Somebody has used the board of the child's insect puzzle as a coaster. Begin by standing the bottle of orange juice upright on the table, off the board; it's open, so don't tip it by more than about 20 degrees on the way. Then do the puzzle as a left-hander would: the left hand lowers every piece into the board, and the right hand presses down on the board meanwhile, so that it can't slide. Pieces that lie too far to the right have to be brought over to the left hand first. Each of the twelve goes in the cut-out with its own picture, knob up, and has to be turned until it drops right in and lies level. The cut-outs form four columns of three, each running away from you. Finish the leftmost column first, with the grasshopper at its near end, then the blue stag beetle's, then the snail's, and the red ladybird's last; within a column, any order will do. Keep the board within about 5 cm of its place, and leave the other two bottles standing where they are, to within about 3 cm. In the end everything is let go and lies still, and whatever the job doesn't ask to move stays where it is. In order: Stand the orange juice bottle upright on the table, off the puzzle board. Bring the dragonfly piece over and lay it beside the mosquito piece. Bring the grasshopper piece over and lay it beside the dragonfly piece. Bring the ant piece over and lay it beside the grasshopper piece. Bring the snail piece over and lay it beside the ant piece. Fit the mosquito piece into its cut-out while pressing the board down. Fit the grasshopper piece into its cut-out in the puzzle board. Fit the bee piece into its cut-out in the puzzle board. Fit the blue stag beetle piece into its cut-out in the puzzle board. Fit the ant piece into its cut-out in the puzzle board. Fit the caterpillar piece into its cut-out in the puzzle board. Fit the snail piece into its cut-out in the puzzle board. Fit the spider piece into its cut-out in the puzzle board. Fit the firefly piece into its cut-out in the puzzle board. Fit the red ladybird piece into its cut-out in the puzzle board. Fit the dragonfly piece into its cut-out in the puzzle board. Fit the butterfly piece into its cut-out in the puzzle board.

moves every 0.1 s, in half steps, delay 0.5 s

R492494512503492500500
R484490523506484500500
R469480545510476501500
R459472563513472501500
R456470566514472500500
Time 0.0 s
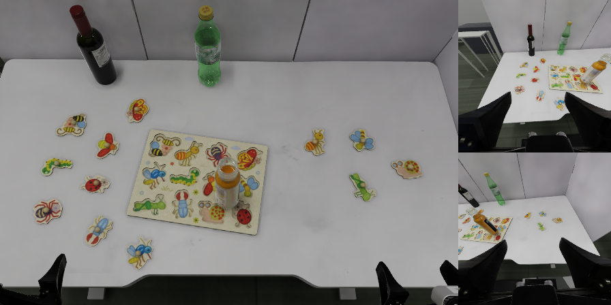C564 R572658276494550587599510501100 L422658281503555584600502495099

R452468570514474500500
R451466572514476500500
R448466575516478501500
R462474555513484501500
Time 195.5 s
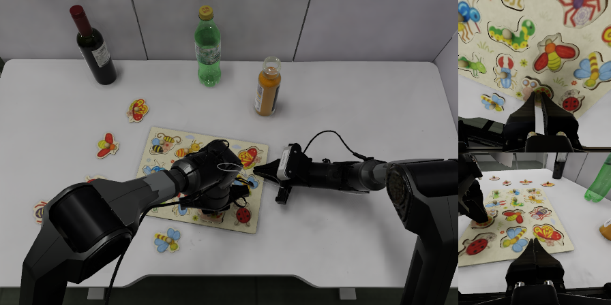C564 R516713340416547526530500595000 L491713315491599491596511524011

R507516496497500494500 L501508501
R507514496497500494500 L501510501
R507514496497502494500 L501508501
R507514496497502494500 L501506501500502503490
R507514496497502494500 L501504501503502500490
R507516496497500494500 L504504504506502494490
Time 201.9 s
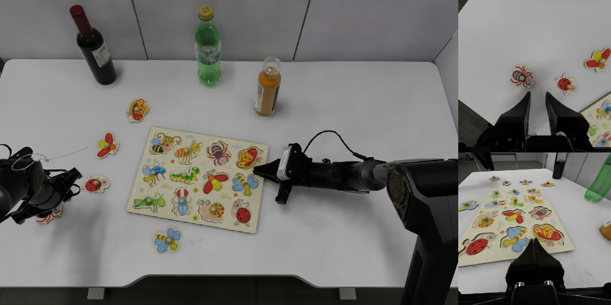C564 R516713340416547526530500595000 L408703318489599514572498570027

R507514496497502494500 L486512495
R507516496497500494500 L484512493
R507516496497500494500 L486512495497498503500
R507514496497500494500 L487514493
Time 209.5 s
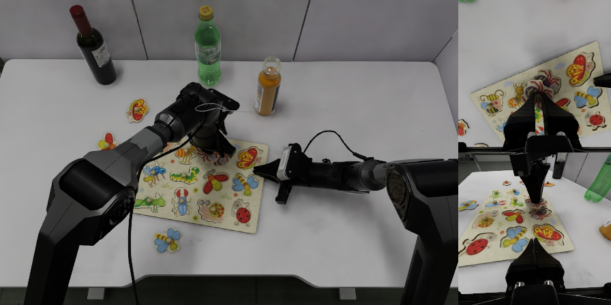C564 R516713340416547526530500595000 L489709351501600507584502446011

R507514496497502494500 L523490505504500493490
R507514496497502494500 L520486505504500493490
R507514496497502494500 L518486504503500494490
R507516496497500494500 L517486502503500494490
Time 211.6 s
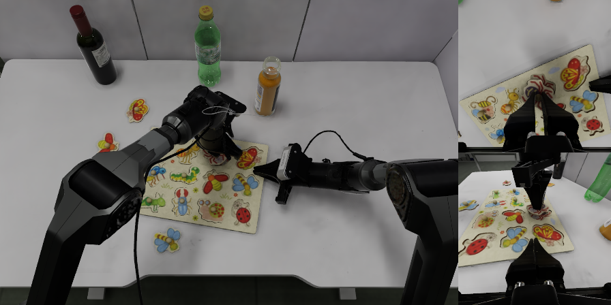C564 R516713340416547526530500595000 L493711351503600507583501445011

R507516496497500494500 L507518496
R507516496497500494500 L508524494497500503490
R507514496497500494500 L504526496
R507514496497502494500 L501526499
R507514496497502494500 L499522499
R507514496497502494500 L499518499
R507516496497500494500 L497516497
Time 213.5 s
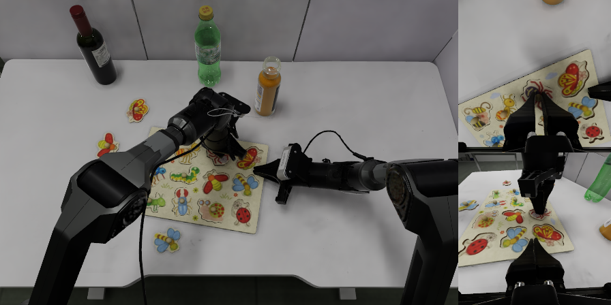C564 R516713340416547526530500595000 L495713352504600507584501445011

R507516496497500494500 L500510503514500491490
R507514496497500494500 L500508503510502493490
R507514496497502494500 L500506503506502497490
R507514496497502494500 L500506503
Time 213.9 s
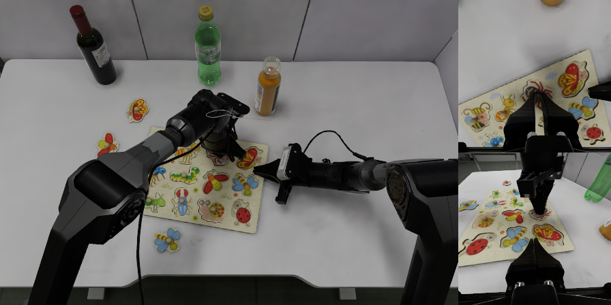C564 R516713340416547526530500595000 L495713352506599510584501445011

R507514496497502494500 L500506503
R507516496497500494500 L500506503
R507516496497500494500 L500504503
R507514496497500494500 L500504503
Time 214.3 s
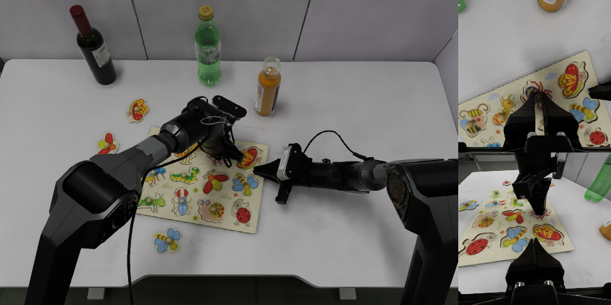C564 R516713340416547526530500595000 L495714352510598516584500446011

R507514496497502494500 L500504503
R507514496497502494500 L500504503
R507516496497502494500 L500504503
R506516494497500494500
R506516494497500494500
R506514494497500494500
R506514494497500494500 L500504500500500500517
R506516494497500494500 L500504500500500500517
R506516494497500494500 L500494500500500500513
R506514494497500494500 L496484493
R506514494497500494500 L493456490
R506516494497500494500 L493428490
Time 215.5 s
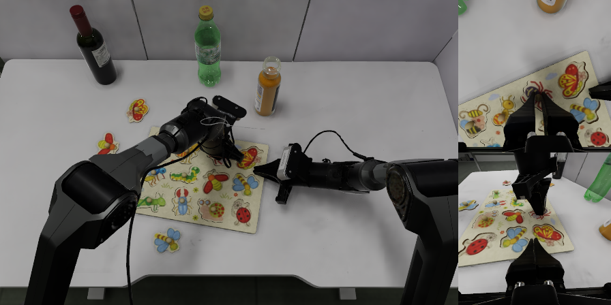C564 R516713340416547526530500595000 L496714352511598516584500445012

R507514496497500494500 L464424494497512506500
R507514496497500494500 L438430499499522510500
R507514496497502494500 L438454499497522511500
R507514496497502494500 L424476496495524514500
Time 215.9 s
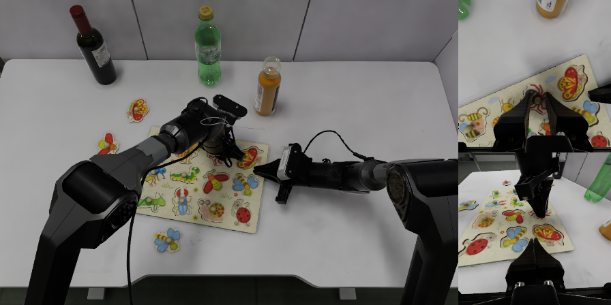C564 R516713340416547526530500595000 L496713353512598518584500445026

R506514494497500494500 L415490494493528516500
R506516494497500494500 L419492492493528513500
R506516494497500494500 L415490494493528513500
R506514494497500494500 L411488495493530513500
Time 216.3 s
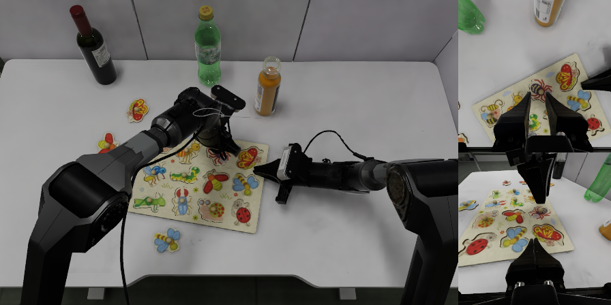C564 R516713340416547526530500595000 L492704354511598518579503438026

R506514494497500494500 L419488492493528510500
R506516494497500494500 L415488494492530512500
R506516494497500494500 L414490492490530510500
R507514496497500494500 L418490491490528510500
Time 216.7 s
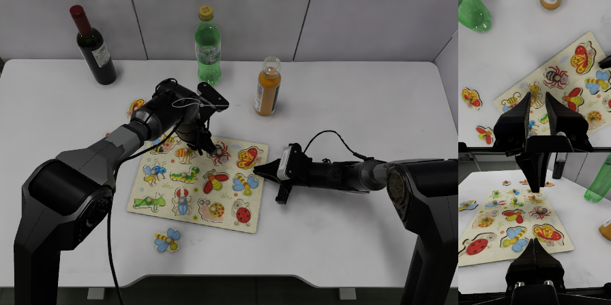C564 R516713340416547526530500595000 L481704355507599516568507427026

R506514494497500494500 L413490489489528509500
R506516494497502494500 L411490489489530509500
R507514496497502494500 L413488489490530507500
R506516494497500494500 L413488489489530506500
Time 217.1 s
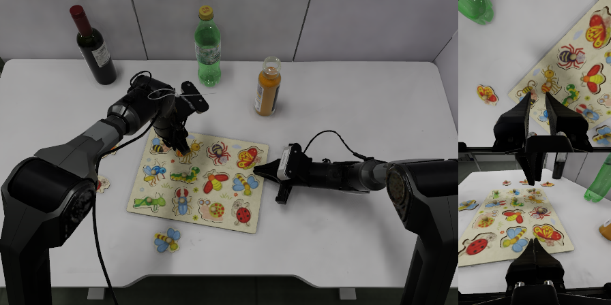C564 R516713340416547526530500595000 L468703356504599514554510417026

R506516494497500494500 L413488489489530506500
R506514494497500494500 L415488488486530506500
R506514494497500494500 L419492489487528505500
R506514494497500494500 L429494490489524503500
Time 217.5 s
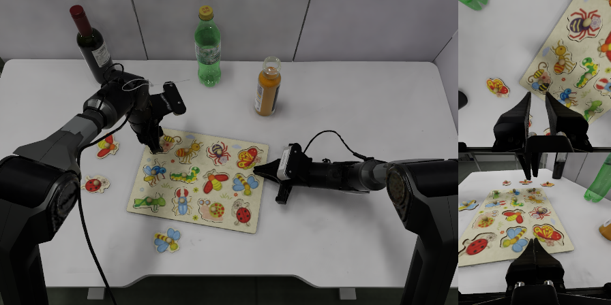C564 R516713340416547526530500595000 L454704358501599511539510408026

R506514494497500494500 L440498490489520500500
R507514496497500494500 L452502490489516500500
R507514496497502494500 L462502488489514500500
R507514496497502494500 L476500488490508499500
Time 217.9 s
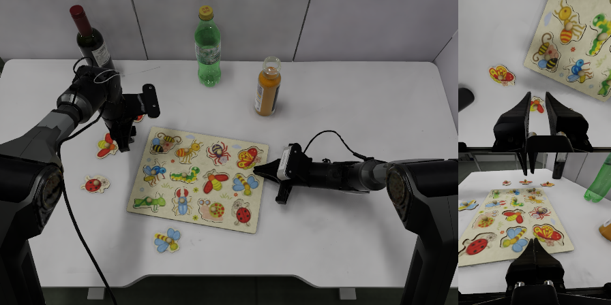C564 R516713340416547526530500595000 L440703358499600507522507403026

R507516496497502494500 L483504486490506499500
R506516494497500494500 L488508486491502497500
R506516494497500494500 L491512486493502499500
R506514494497500494500 L491514486493500499500
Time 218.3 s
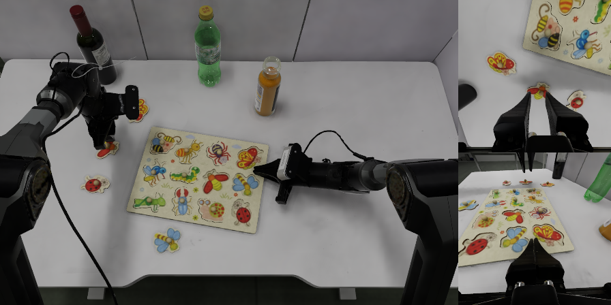C564 R516713340416547526530500595000 L430704359498600505510506401026

R506514494496500493500 L493516485493500499500
R506514494497500494500 L491518486493500499500
R507516496497502494500 L493512485493500499500
R507514496497500494500 L495506485493500499500
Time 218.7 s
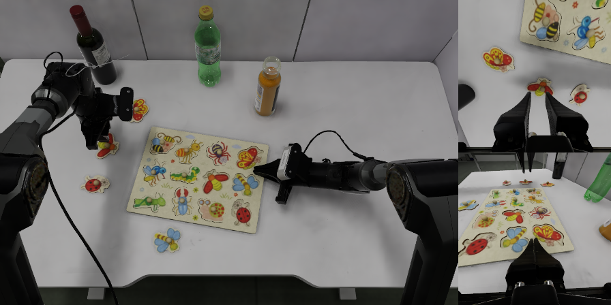C564 R516713340416547526530500595000 L427705359498600504506504400026

R506516494497500494500 L498502484493498499500
R506514494497500494500 L498502484493498499500
R507514496497502494500 L498502484493498499500
R506514494497500494500 L498502484493498499500
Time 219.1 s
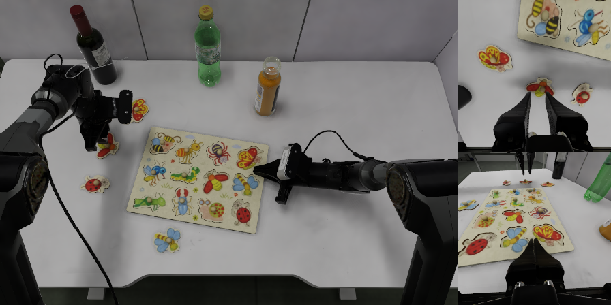C564 R516713340416547526530500595000 L426707359498600503504504400026

R506516494497500494500 L498502487493498499500
R506514494497500494500 L500500489
R507514496497500494500 L500500492
R506516494497500494500 L501500496
R507514496497502494500
R507514496497502494500
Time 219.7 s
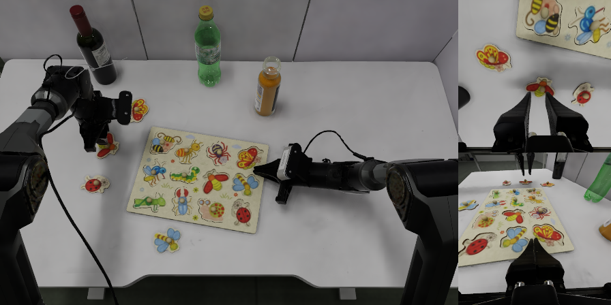C564 R516713340416547526530500595000 L426707359498600503504503400026

R506516494497500494500
R506516494497500494500 L500514497500498500500
R506514494497500494500 L503530494500496500500
R506514494497500494500 L503540494
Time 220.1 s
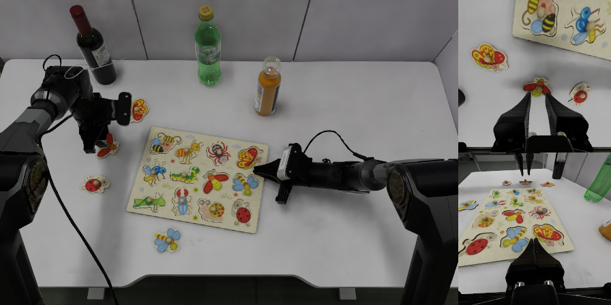C564 R516713340416547526530500595000 L426708358498600501504501400026

R506516494496500493500 L503542500
R506514494497500494500 L503530506
R507514496497502494500 L503520506
R507514496497500494500 L503510506
R507514496497500494500 L502504504
R506514494497500494500 L502502504
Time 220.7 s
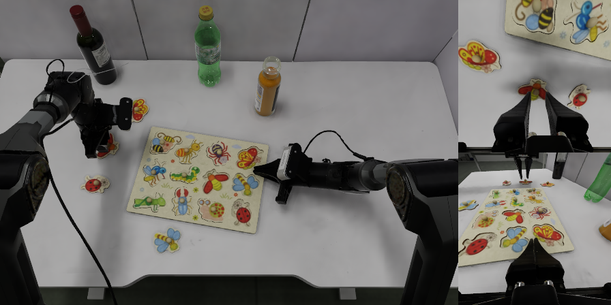C564 R516713340416547526530500595000 L426712356498600498505498400026

R507514496497502494500 L502504504
R507514496497502494500 L504502504503498500493
R506516494497500494500 L504502504503498500493
R506516494497500494500 L502502504503498500476
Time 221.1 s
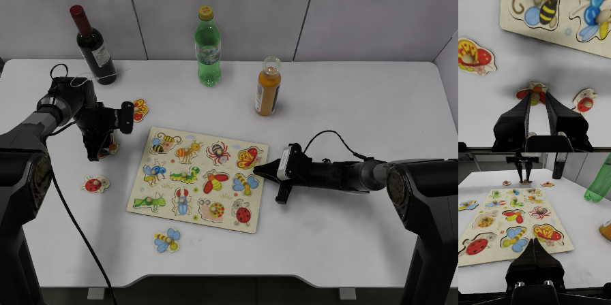C564 R516713340416547526530500595000 L426715356498600499505499400026

R506514494497500494500 L500504503503500500479
R506514494497500494500 L500488500503500500490
R506514494497500494500 L500472497500500500490
R506516494497500494500 L500452497500500500490
R507514496497500494500 L500432500
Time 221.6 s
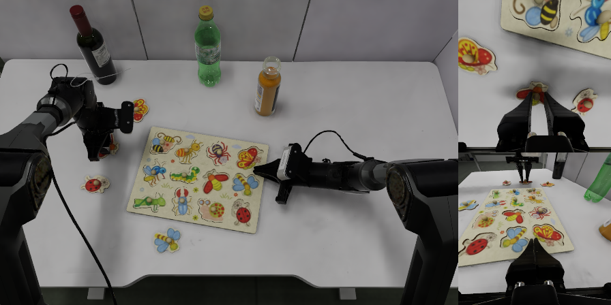C564 R516713340416547526530500595000 L426715356498600499506499400016

R507514496497500494500 L500422500
R506514494497502494500 L500422503
R507514496497502494500 L500442500501454499490
R506516494497500494500 L500462500500408497490
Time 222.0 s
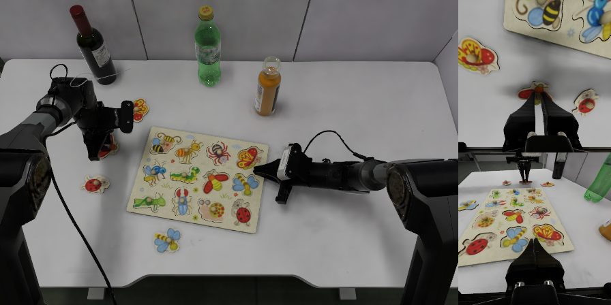C564 R516713340416547526530500595000 L426714356498600500507500400011

R506516494496500493500 L500474500500374497490
R506514494497500494500 L500478503500360497490
R506514494497502494500 L500478503503358497490
R507514496497500494500 L500480503503356497490
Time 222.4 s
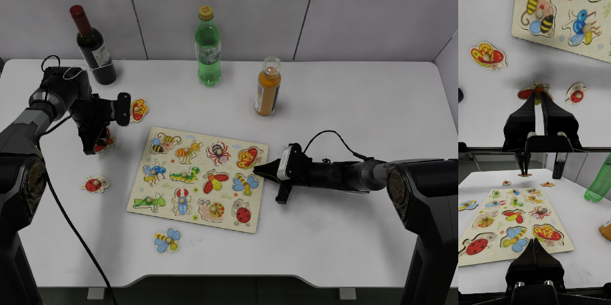C564 R516713340416547526530500595000 L426706356498600500509500400011

R506516494496500493500 L506480500501396499490
R506516494497500494500 L511480497501436499490
R507514496497502494500 L522482494503460500490
R507514496497500494500 L531482488503464500490
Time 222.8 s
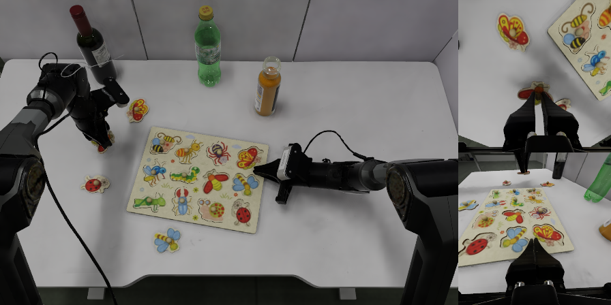C564 R516713340416547526530500595000 L426704356499600499568500427011

R506516494497500494500 L536482488501460499490
R506516494497500494500 L536482488503458500490
R507514496497502494500 L537492491503458500490
R506514494497500494500 L537500491503458500490
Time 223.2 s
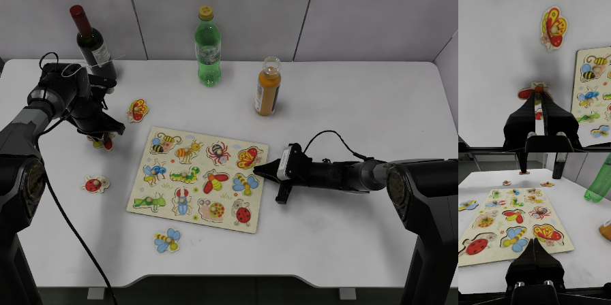C564 R516713340416547526530500595000 L427704356499600498597500475011

R506516494497500494500 L527516495503470500490
R506516494497500494500 L517524500504480501490
R506514494497500494500 L509526503504490501490
R506514494497500494500 L506526503501494501490
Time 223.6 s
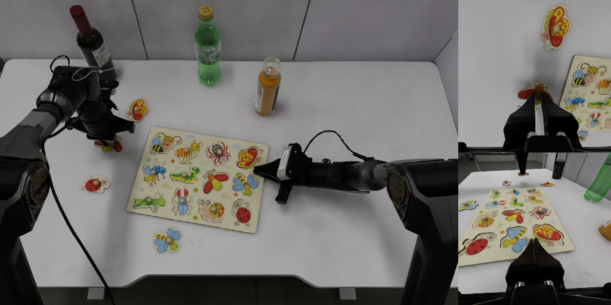C564 R516713340416547526530500595000 L432704354500600497600500497011

R506514494497500494500 L504522501
R506514494497500494500 L503516500
R507516496497502494500 L501514501
R507514496497502494500 L500514503
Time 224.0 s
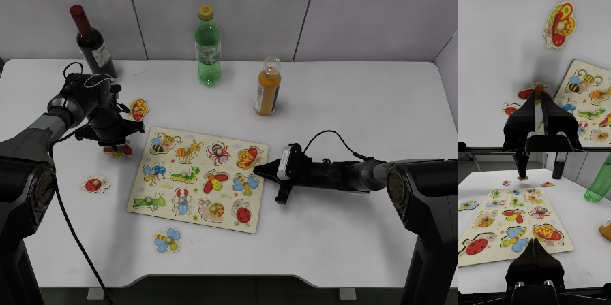C564 R516713340416547526530500595000 L436708352500600498599500514011

R506514494497500494500 L502514504
R506516494497500494500 L501512501
R506516494497500494500 L501506501
R506514494497500494500
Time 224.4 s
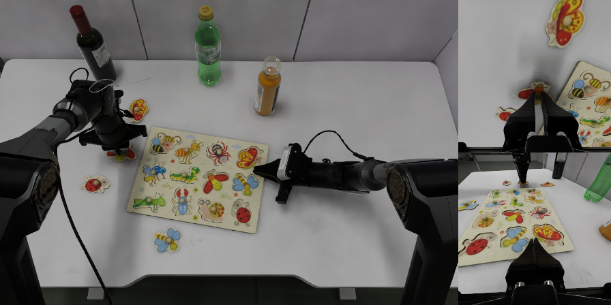C564 R516713340416547526530500595000 L437712352500600498599500517011

R506514494497500494500
R506514494497500494500
R507514496497500494500
R506514494497500494500
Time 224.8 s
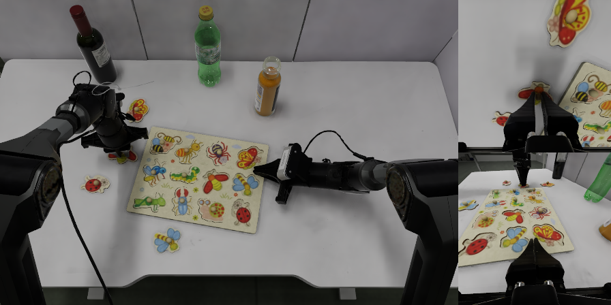C564 R516713340416547526530500595000 L437715352500600498599500517011

R507514496497502494500
R507516496497502494500
R506514494497500494500
R506514494497500494500
R506516494497500494500
R507514496497500494500
R506514494497500494500
R506516494497500494500 L499500501500498500517
R507514496497502494500 L499500501500498500517
R507514496497502494500 L500490500500500500514
R506516494496500493500 L499480501
R506516494497500494500 L499450501
R506516494497500494500 L499422501
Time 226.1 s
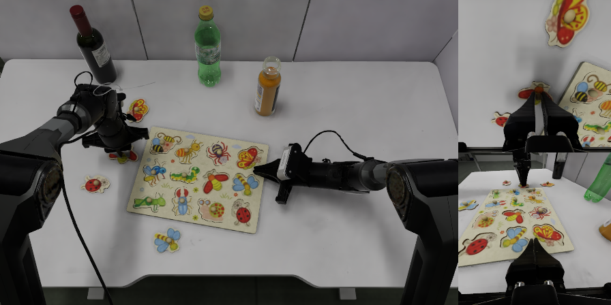C564 R516713340416547526530500595000 L437715352500600498599500516012

R507514496497500494500 L497422503504512490500
R506514494497500494500 L499434504505524480500
R506514494497502494500 L499468504505522483500
R507514496497502494500 L497488503504512487500
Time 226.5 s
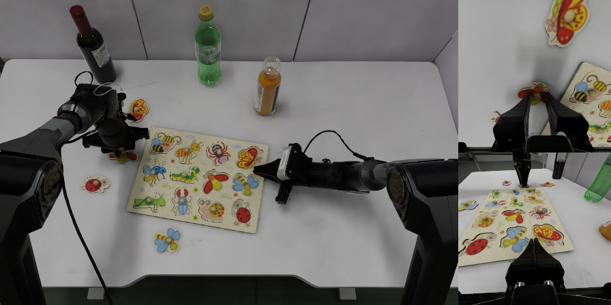C564 R516713340416547526530500595000 L438714352500600498599501516027

R506516494497500494500 L499500501503504491500
R506516494496500493500 L499506501503502494500
R506516494496500493500 L500508503503504494500
R506514494497500494500 L497512503503502494500
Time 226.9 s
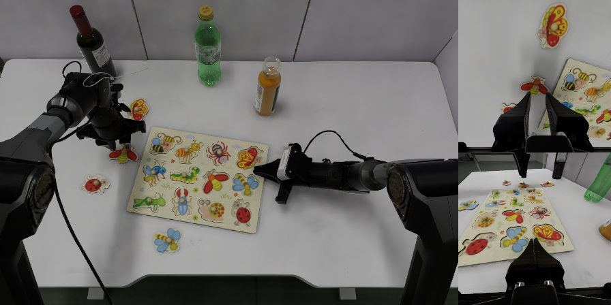C564 R516713340416547526530500595000 L438706353504600498600496509027

R507514496497500494500 L497510503
R507514496497500494500 L496506502
R507514496497502494500
R507514496497502494500
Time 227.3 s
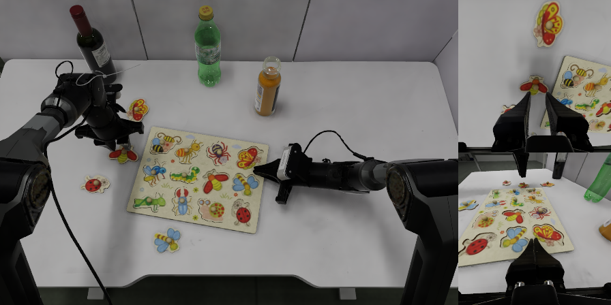C564 R516713340416547526530500595000 L438706352507600498600493504027

R507514496497500494500
R506516494497500494500
R506516494497500494500
R507514496497502494500
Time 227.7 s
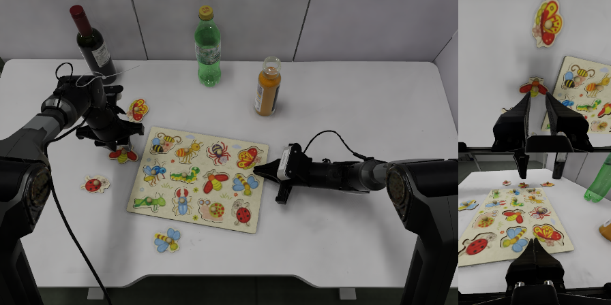C564 R516713340416547526530500595000 L438707352508600498600492503027

R506516494496500493500
R506516494496500493500
R506514494497500494500
R507514496497500494500
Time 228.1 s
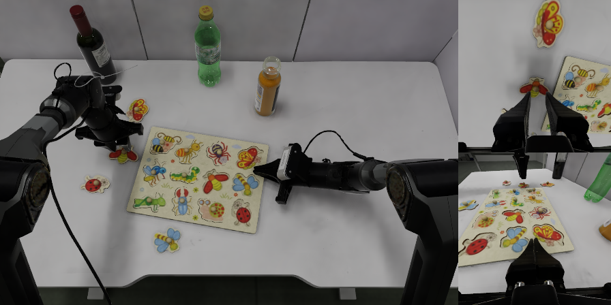C564 R516713340416547526530500595000 L437708353509600498600491503027

R507514496497500494500
R507514496497502494500
R507514496497502494500 L501516501
R507514496497500494500 L500532503
R506516494497500494500 L500540503
R506514494497500494500 L500544500
R507514496497502494500 L500536497
R506516494497500494500 L501526499
